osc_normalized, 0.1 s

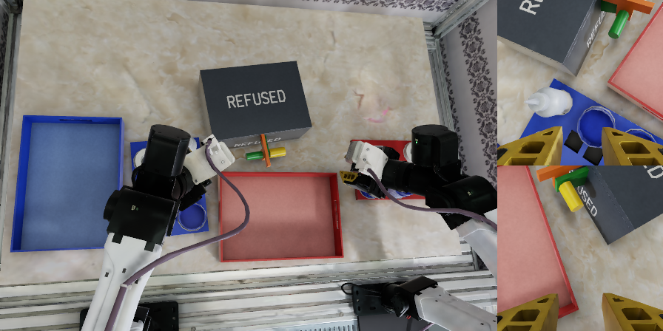R 299 -153 164, 35 51 -78, 91 -37 17, 28. L 299 168 178, 41 -40 -82, -82 -55 -15, 24. Camera 153 202 860, 20 -19 -96, -5 -98 19

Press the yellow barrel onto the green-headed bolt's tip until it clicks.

[0.000, -0.017, 0.003, -0.006, 0.013, -0.018, 0.40, 0.001, 0.005, -0.001, 0.003, 0.006, 0.009, 0.50]
